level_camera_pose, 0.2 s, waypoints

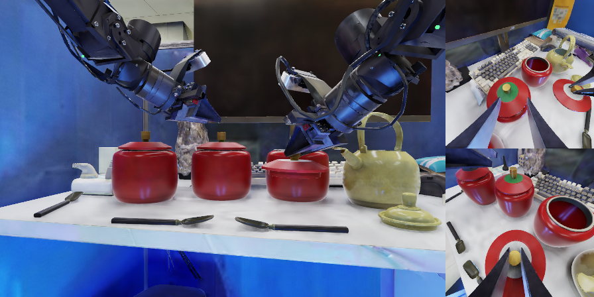R 115 16 466, -49 59 65, 80 0 60, 18. L -28 -42 569, 75 41 52, 57 0 -82, 44. Camera 116, 0 3 100, 100 -1 0
R529504366451559565580500560018 L493489392575541552557500418044

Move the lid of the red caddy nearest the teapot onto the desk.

R530513366454560566582501557004 L489492397575546547553499415044
